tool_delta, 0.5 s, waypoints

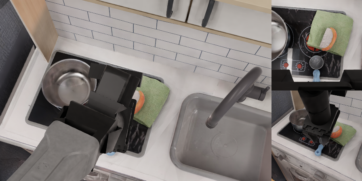R -51 691 155, 8 94 34, 98 0 -21, 31. Camera 812, 0 93 36, 100 0 0

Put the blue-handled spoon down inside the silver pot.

R501500526500501500499
